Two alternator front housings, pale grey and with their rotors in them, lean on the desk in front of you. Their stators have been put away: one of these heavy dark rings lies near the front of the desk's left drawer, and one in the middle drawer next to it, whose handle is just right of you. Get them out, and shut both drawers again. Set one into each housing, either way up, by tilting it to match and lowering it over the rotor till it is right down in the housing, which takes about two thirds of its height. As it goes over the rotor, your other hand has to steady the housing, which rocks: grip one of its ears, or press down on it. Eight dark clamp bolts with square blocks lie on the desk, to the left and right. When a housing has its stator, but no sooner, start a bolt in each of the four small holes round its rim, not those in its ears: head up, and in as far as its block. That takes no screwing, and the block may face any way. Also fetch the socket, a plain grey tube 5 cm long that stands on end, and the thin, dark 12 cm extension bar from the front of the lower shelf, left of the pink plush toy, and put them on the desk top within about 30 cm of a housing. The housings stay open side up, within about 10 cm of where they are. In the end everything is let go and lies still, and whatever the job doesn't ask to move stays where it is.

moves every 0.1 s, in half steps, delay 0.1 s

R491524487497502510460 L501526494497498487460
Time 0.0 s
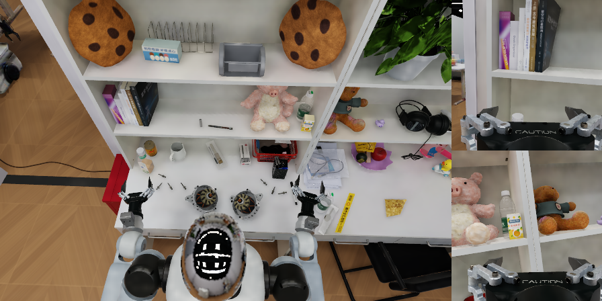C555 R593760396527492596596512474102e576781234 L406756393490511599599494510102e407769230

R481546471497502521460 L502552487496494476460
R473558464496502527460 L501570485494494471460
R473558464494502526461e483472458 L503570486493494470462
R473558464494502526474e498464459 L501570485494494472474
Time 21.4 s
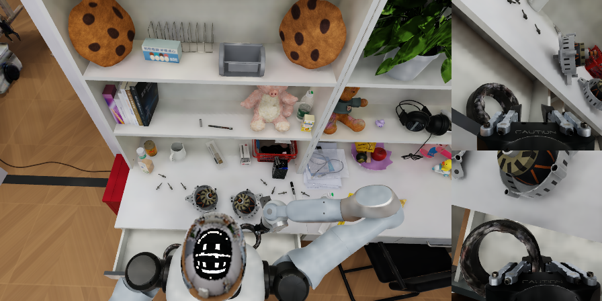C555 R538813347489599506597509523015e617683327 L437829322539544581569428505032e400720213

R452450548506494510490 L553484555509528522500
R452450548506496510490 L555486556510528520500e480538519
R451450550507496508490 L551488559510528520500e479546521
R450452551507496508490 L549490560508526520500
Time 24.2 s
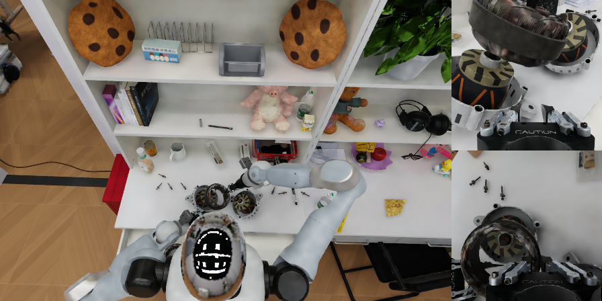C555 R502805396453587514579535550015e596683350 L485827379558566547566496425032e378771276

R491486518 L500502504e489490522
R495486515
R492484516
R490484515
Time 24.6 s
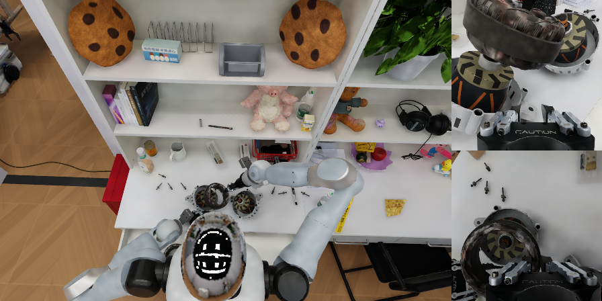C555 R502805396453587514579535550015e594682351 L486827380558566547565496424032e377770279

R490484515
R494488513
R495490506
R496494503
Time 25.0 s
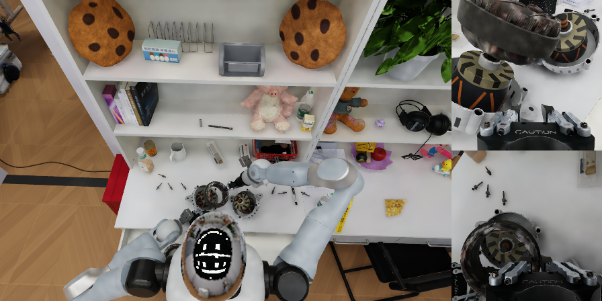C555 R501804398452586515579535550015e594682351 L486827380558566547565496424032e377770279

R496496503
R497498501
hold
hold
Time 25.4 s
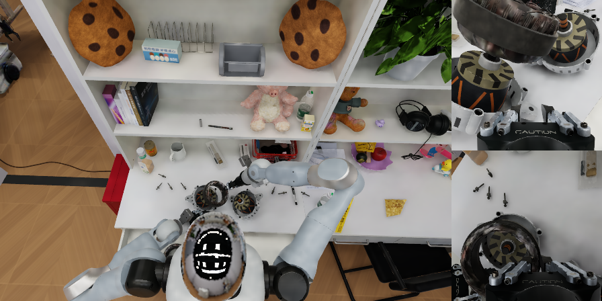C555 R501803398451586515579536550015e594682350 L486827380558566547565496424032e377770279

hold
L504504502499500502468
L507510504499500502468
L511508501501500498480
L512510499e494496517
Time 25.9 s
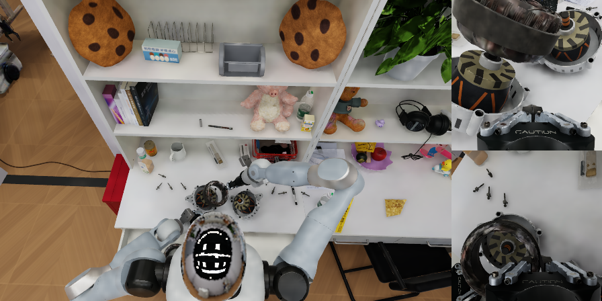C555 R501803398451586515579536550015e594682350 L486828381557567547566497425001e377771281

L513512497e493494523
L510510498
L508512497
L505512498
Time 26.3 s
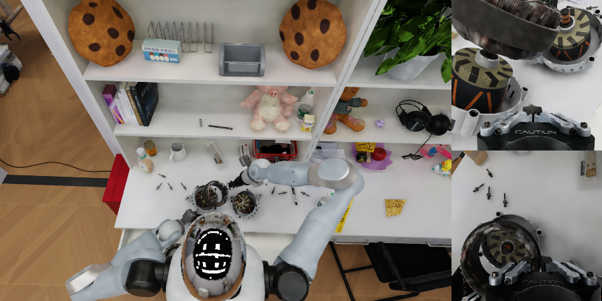C555 R501803398451586515579536550015e594682350 L487831382558567548566497425000e376770283

L506512496e494494517
L506508496e492492521
L502508496
L504508495
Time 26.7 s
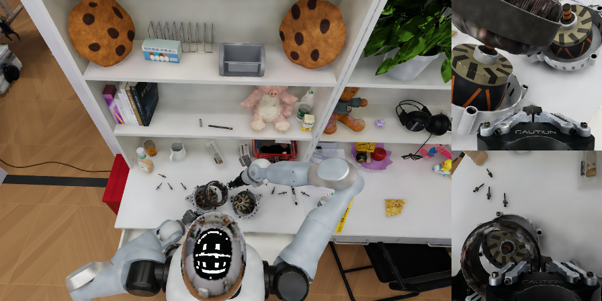C555 R501803398451586515579536550015e594682350 L488832382558566548566497425000e376769286

L502510496
L500512496e493492514
L500500500
L500500500500500500500
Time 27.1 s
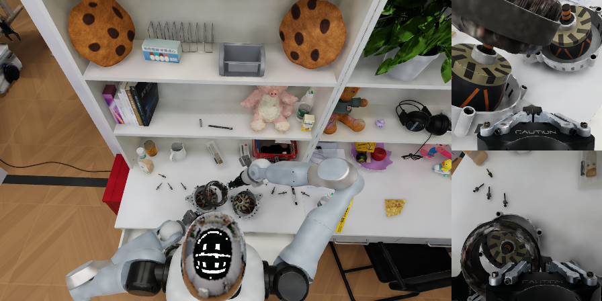C555 R501803398451586515579536550015e594682350 L488833382558566548566496425000e375769287

hold
L502504496
L503506495
L501510494
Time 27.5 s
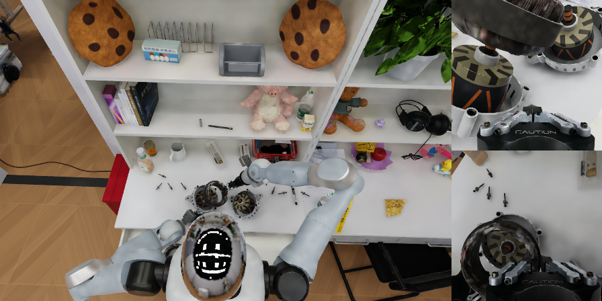C555 R501803398451586515579536550015e594682350 L488832383558565548566497425000e375768287

L501510494
L501508494
L501508494
L501508494
L501508494
L498508495
L498506495
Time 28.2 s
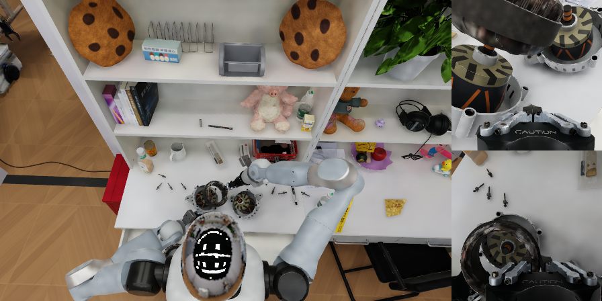C555 R501803398451586515579536550015e594682350 L488833383559565548566497425000e375769287

L497506496
L497506496
R499506502501500503490 L497506496
R496510505504500506490 L496504498
R497510505504500506490 L497504496
R497512505 L497506496
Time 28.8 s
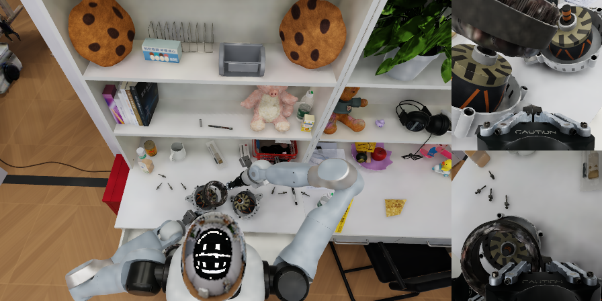C555 R500804399449584516578537551015e594683351 L488833382559565548566496425000e375769287

R495512506502502505490 L496506498
R495512506504502506490 L496504498
R495512502 L496504498
R495512502 L496504498
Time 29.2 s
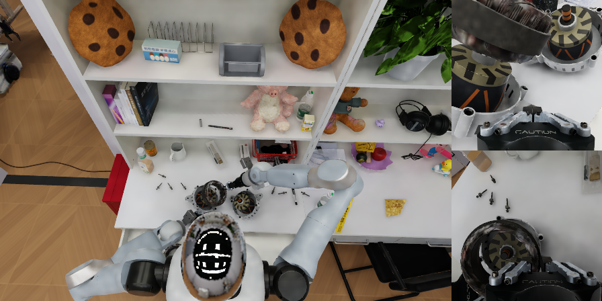C555 R499806400446582518577539551015e595686352 L488833382559565548566496425000e375769287

R494510504 L496504498
R492510503 L496506498
R492512503 L496504498
R495512502 L496504498
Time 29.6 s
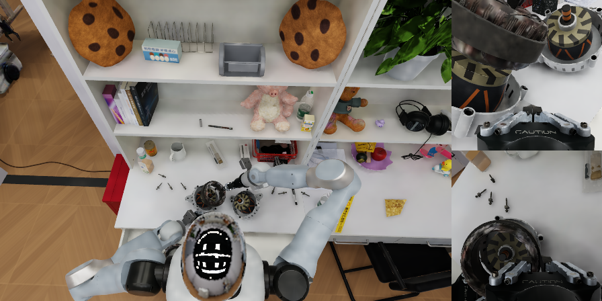C555 R498809400446582518577539551015e594688353 L488833382559565548566496425000e375769287

R494512504 L496506498
R494512504 L496504498
R495510502 L496504498
R495512502 L496504498
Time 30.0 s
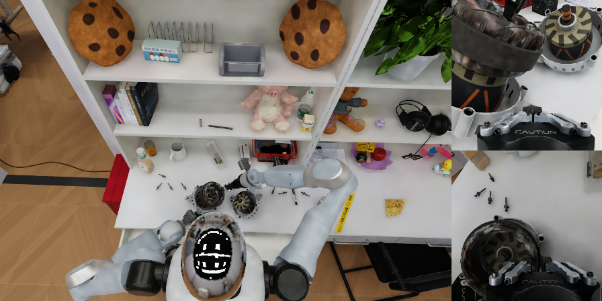C555 R496811400446582518577539551015e593689354 L488833382559565548566496425000e375769287

R494512504 L496504498
R494512504 L496504498
R494512504 L496504498
R492512503 L496504498
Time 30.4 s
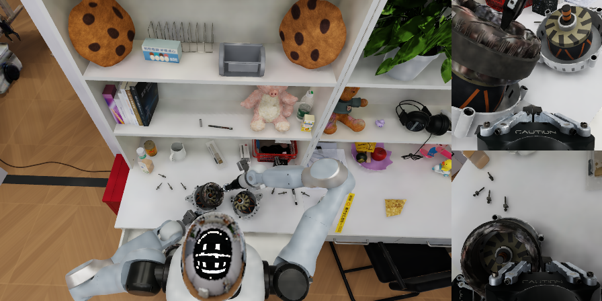C555 R495813401446582518577539551015e591691356 L488833382559565548566496425000e375769287

R493512501 L496504498
R493512501 L496504498
R494512504 L496504498
R494510504 L496504498
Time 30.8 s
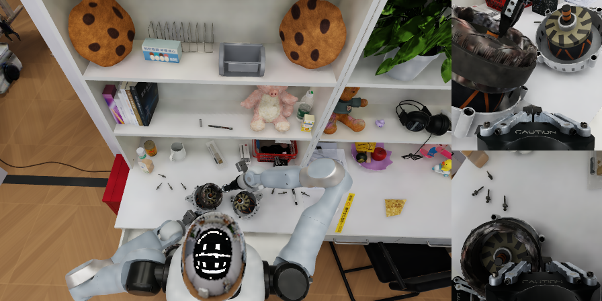C555 R494815401446582518577539551015e590692357 L488833382559565548566496425000e375769287

R494510504 L496504498
R494512504 L496504498
R494512504 L496504498
R492512503 L496504498
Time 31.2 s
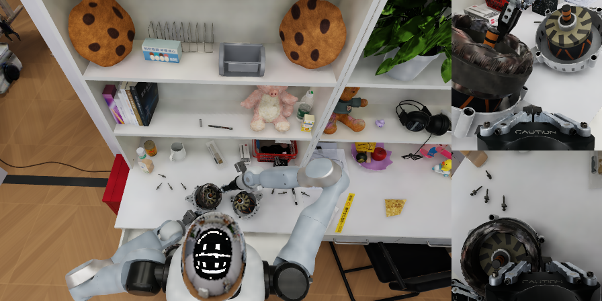C555 R493817401446582518577539551015e589694358 L488833382559565548566496425000e375769287

R492512503 L496504498
R495512502 L496504498
R495512502 L496504498
R492512503 L496506498
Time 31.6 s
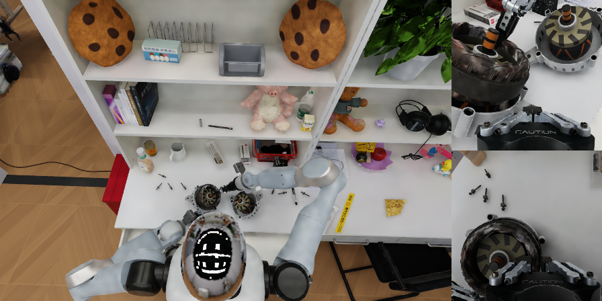C555 R491820402446582518577539551015e587696359 L488833382559565548566496425000e375769287

R492510503 L496504498
R492512503 L496504498
R494512504 L496504498
R495512502 L496504498
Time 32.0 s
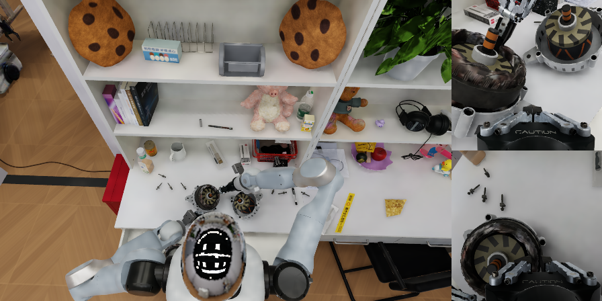C555 R490822402446582518577539551015e586697361 L488833382559565548566496425000e375769287

R493512501 L496504498
R492512503 L496504498
R495508502 L496504498
R496506503 L496504498
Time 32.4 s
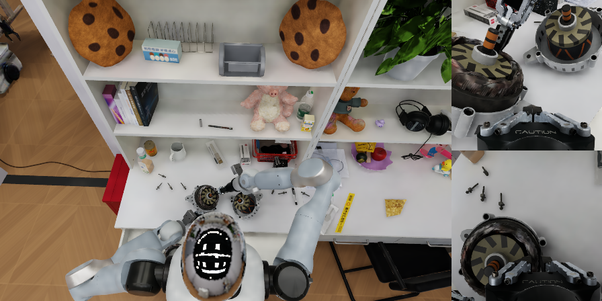C555 R489824402446582518577539551015e584699362 L488833382559565548566496425000e375769287

R495508502 L496504498
R493508501 L496504498
R495508502 L496504498
R495508502 L496504498
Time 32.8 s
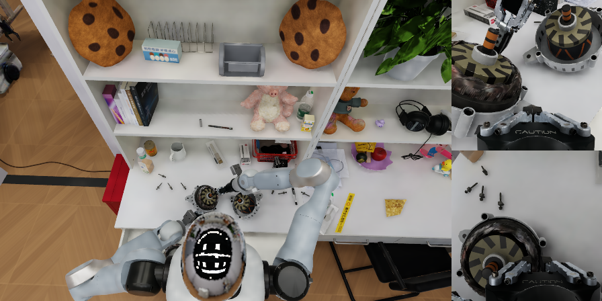C555 R488826403446582518577539551015e584700362 L488833382559565548566496425000e375769287

R495510502 L496504498
R493510501 L496504498
R493512501 L496504498
R500500500 L498504499
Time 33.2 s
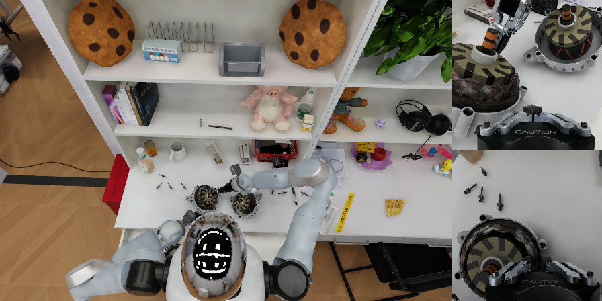C555 R487826404446582518577540551015e583701363 L488833382559565548566496425000e375769287

R500500500 L498504499
hold
hold
R502502501500500500514
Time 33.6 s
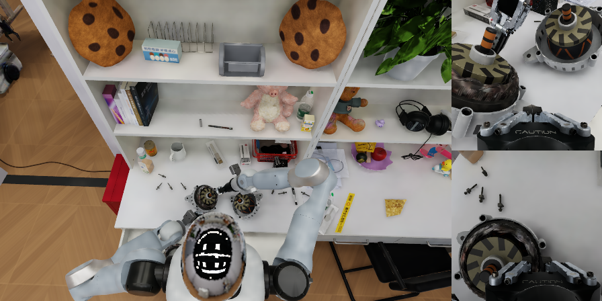C555 R487826404446582518577539551015e583701363 L488833382559565548566496425000e375769287

R505502503500500500509
R505502503500500500507
R505506503501500498505
R505506503501500498505
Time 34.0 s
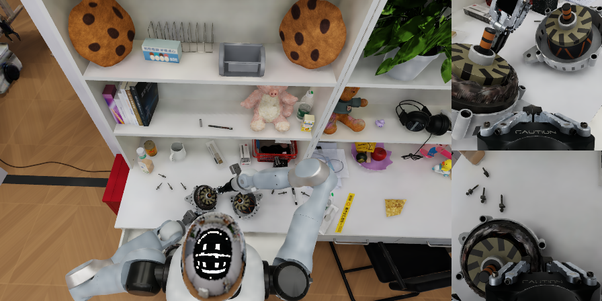C555 R486826404445582518576540551017e583701363 L488833382559565548566496425000e375769287

R506506501501500498505
R506506501501502498505
R505506503501502498505
R505506503501500498505
R506506501501500498505
R506506501501500498505
R504506500
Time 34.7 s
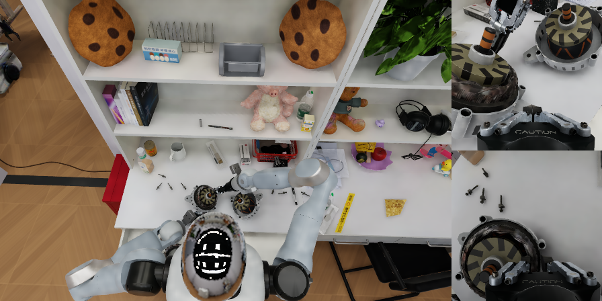C555 R487826404445582518576540551018e583701363 L488833382559565548566496425000e375769287

R504506500
R503506499
R503506499
R511492496 L492490494
R521478494 L487478489
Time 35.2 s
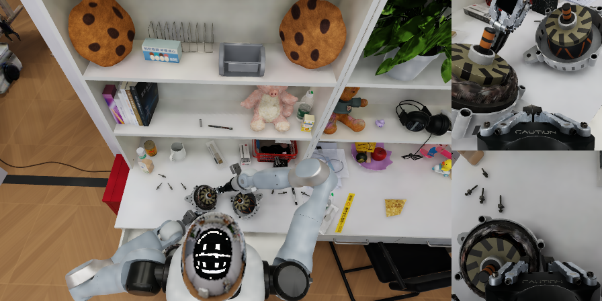C555 R487825404445582518576540551021e584700362 L488833382559565548566496425000e375768287

R532462485499500502500 L484470488
R542460469496500503500 L488464492
R537480474 L497468496e481472511
R527484460497502512500 L496472494504508502500e475462519
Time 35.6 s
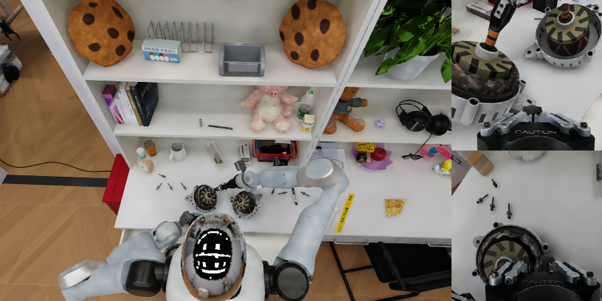C555 R490815404442579519575543551022e591695357 L484830379557567547566496425000e371763286

R525478441495502524500 L489474486505516504500
R532478431491504527500 L486480487506518505500
R526480428490506529500 L487488489505516507500
R531490424487512527500e577534438 L490490488505516507500
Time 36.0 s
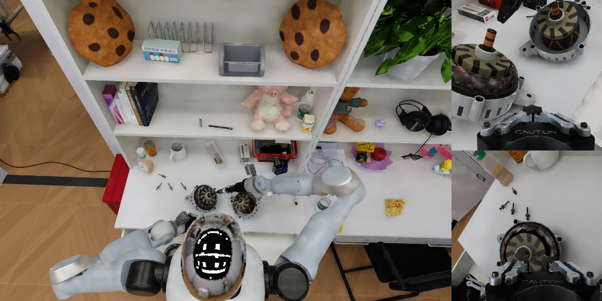C555 R492805395427566519565558549022e603696349 L481829376558569543559500419000e366755289

R536504417482516522500 L492490489505518507500
R534516417478522518500 L492492489504518506500
R538528418472526511500 L489492490504518506500
R540540419471528506500 L487494489505518507500
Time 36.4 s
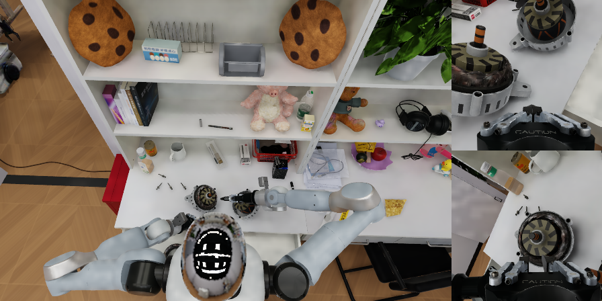C555 R498802383420555524560573533022e616702336 L478830372559572536548505413000e363749291

R537542425470530503500 L487494489505518507500
R536544422468530502500 L488496488504518506500
R536542422470528503500 L488496492504516506500
R536542422470528503500 L489496490505516507500
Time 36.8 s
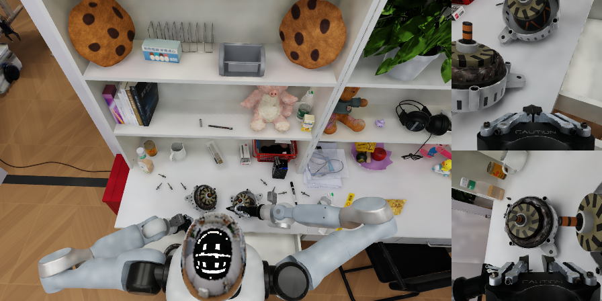C555 R504806373423556532560580505022e624706325 L474831369558575530536509407000e361744292

R535544424470528503500 L489494490505518507500
R533542423470528503500 L488494488504518506500
R534542421468530502500 L489496490504518506500
R532538420467530504500 L488498488504518506500
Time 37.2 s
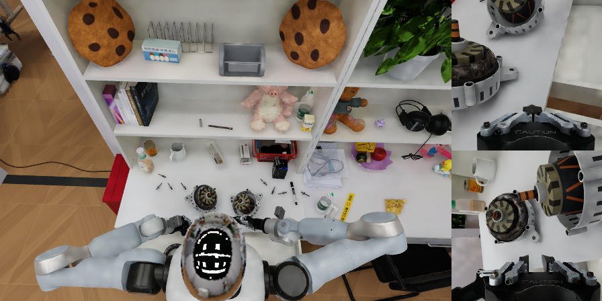C555 R511811363429559538555580477022e630710314 L470832366557579525524513404000e360740293

R531538419469528505500 L489496490505518507500
R532538422469528505500 L487496489505518507500
R530538421467528504500 L490494488504518506500
R530536421469528505500 L488496488504518506500
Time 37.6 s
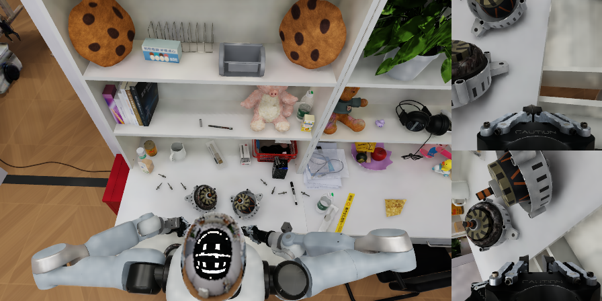C555 R518816353435564541544575451022e633712302 L467833362554582519511516402000e359736294

R528534420469528505500 L490496488504518506500
R530536421469530505500 L488498488503518508500
R528534420469530505500 L490496488505518507500
R529534418471530506500 L490496488505518507500
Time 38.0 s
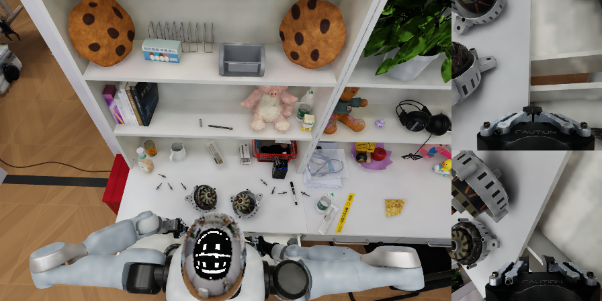C555 R525822343443570543527566430022e635714289 L463835359551585514498517402000e359734294

R526532419470530507500 L490496484504518506500
R528534416471530508500 L494494486504520506500
R525530417475530510500 L491496487504520506500
R527532413477530511500e479506370 L493496488504518506500
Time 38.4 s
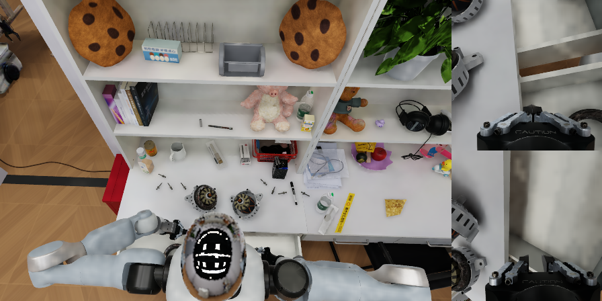C555 R532827333449574544506554416022e634714275 L459836356546588509484519403000e358732294

R529534414481532511500e466508347 L489498486504518506500
R525532421485534513500 L494496486504520506500
R524530418487532514500 L491496487504518506500
R524530414489532513500e436492371 L494494486504518506500
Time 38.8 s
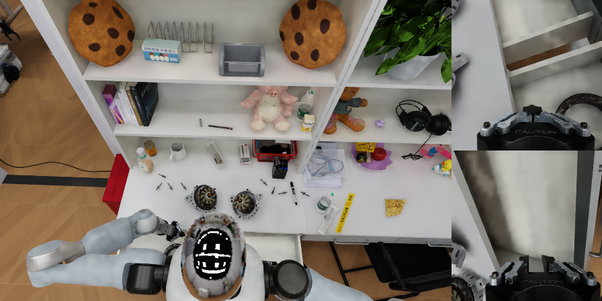C555 R540832321454573549481546413022e628715250 L455837352541591506471519406000e358731295

R524532409491532513500e422492359 L490496484503520508500
R524532414493534514500 L494496486504520506500
R524530416495532515500 L491498487504518506500
R517538419495530515500e428502420 L492498485504518506500
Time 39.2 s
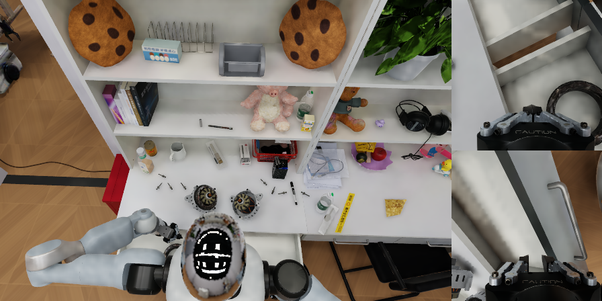C555 R547836309460570559456542421022e616714229 L451839349536593502459518411000e358730295

R516546423494530513500e420514418 L492496485504520506500
R506558456494518508500 L493496483504520506500
R494570481495506506500 L492496485504520506500
R488552510e460558473 L493498483501520507500
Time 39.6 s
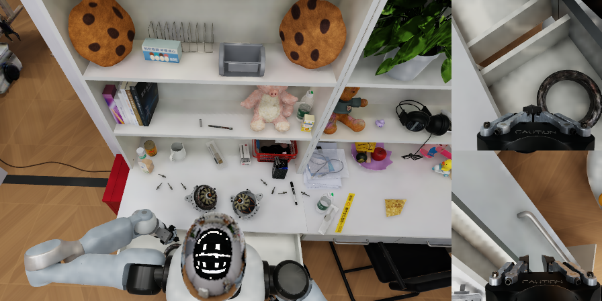C555 R553846301467568565440538429022e605718217 L447840346530595500447517417000e358729295

R484534514e456542472 L492498485503518508500
R489512528 L495496487504518506500
R488504530 L495496482502520505500
R487496549e475530488 L491498487504520506500
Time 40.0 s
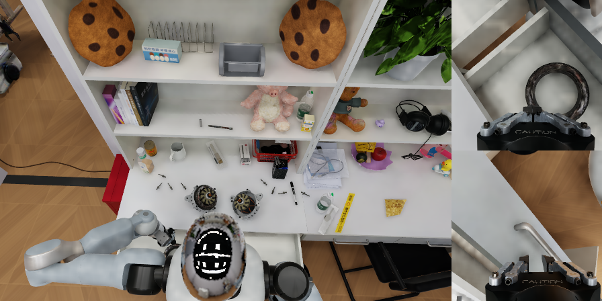C555 R553853305467569564439536429022e599728214 L443841342523597498436513424000e358728295

R485494566e465540485 L490498484504520506500
R491490578 L491498482504518506500
R490488580 L491498482503518508500
R487490576e464554496 L492500480501520507500
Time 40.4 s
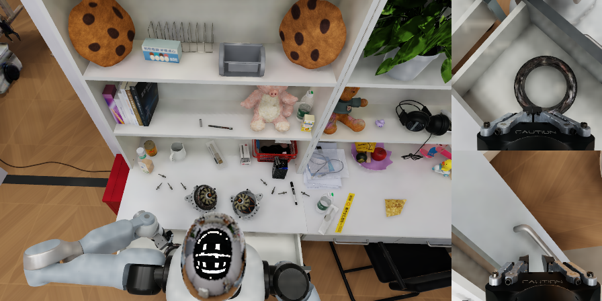C555 R554853318467570564439536429022e595735213 L439842339516599498426511433000e357727295

R484492573e449562491 L495500484502520505500
R488492574 L492500485502520505500
R490490575 L492498480501520507500
R488492574e461568512 L489498481503518508500
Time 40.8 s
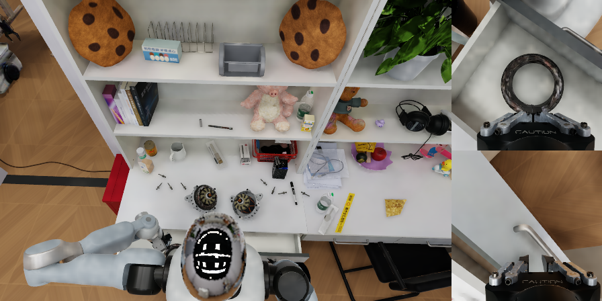C555 R554853333467569564439536429022e589747214 L435843336510599497418506443000e357727295

R484492573e444576510 L494500481504518506500
R488494570 L493500483502518505500
R491494560 L495498484500516504500
R485496544e457550515 L496498489500514504500
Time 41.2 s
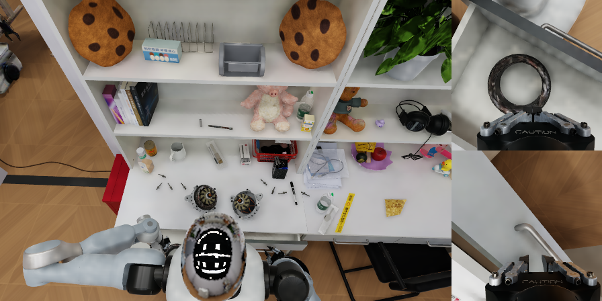C555 R555852348467569564439536430022e583760218 L431844333504600498412502453000e357727294

R481500529e443548508 L497498487500512504500
R486500524 L501498489501512503500
R489498523 L503498488502512501500
R488500516e467526508 L504496493502508501500
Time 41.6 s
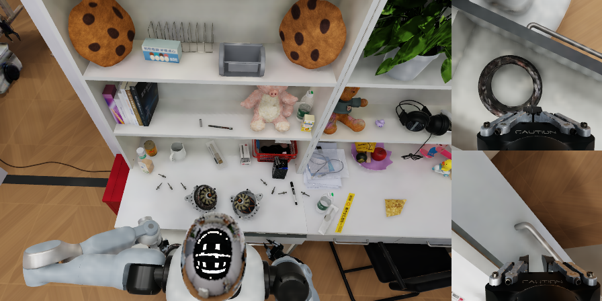C555 R555852355467569565439536430022e577768221 L428845331499600499409499460000e357726294

R485500508e458524504 L505496494500506500500
R486500506 L503496495501508503500
R485500508 L500498491501510503500
R486500511 L503498488500512500500
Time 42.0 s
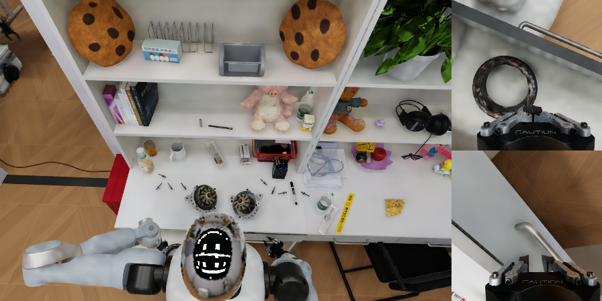C555 R555852358467569565439536430022e572772223 L427845330496600500407497463000e357726294

R484500510e485516508 L501498489501512503500
R483502503e480512504 L503496495502506501500
R484498501 L511496496
R486496502 L509496500
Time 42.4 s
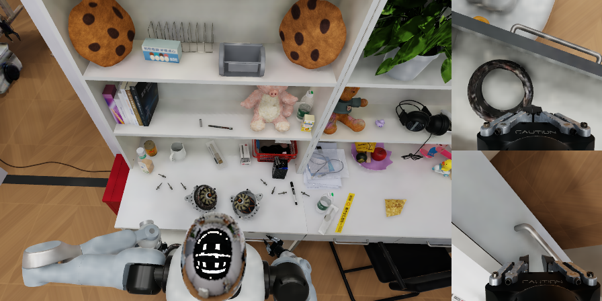C555 R555853360466569564439536429022e570774224 L426846329495600500406495468000e357726294

R486496502 L507496499
R486496502 L507494499
R486496502 L507494499
R486494502 L507496499
R486494502 L504498500
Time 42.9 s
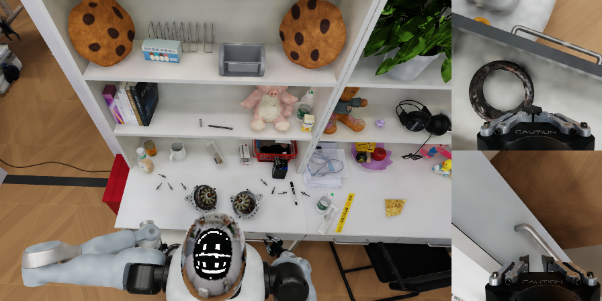C555 R555853360466569564439536429022e570774224 L426846328495600500405496468000e357726294

R486496502
R486496502
R486494502
R486494502 L503520495500502500536
R486494502 L504540487500500500536
R486494502 L503548481497498501528
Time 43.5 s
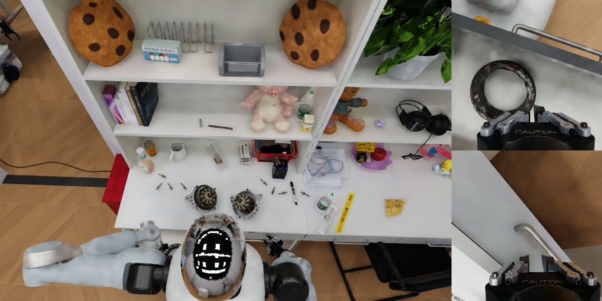C555 R555853360466569564439536429022e570775224 L427848328496600501405496469017e357727294

R486494502 L498542490497500501509
R486494502 L497536496
R486494502 L497522496
R486494502 L498518495
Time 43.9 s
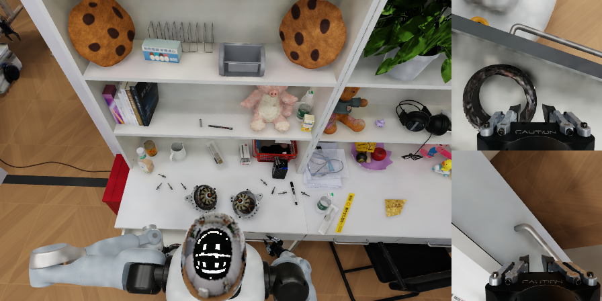C555 R555853360466569564439536429022e570775224 L427855327496600501405496469035e358733294

R486494502 L499518497
R486494502 L500520496
R486494502 L500518496
R486494502 L498518495
